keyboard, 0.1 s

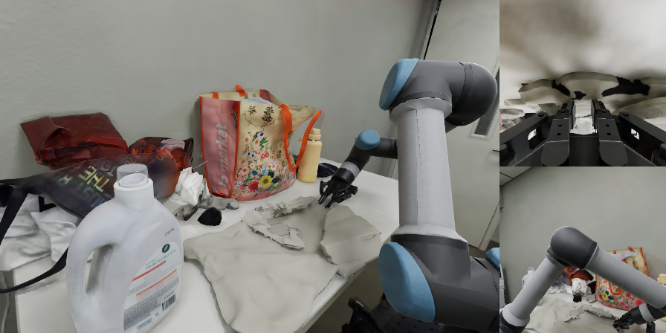R 320 410 853, -61 55 -57, 69 1 -73, 20. Camera 446, 3 32 95, 100 -8 0

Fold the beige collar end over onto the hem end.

> d1 f1 x1
